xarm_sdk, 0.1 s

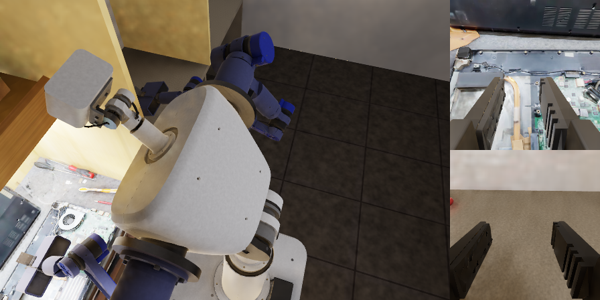R 468 -418 114, 93 -2 -37, -1 -100 2, 39. L 441 248 117, 74 3 -67, 5 -100 0, 22. Camera -162 294 1058, 17 -53 -83, -95 -30 0
right.set_servo_cartesian([467.8, -418.3, 113.6, 176.8, -68.6, 2.4])
right.set_gripper_position(406)
left.set_servo_cartesian([441.1, 247.5, 116.8, 179.7, -47.9, 2.9])
left.set_gripper_position(231)

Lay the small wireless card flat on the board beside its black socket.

right.set_servo_cartesian([467.6, -419.0, 112.7, 176.7, -68.5, 2.5])
right.set_gripper_position(238)
left.set_servo_cartesian([441.1, 247.5, 116.9, 179.7, -47.9, 2.9])
left.set_gripper_position(229)
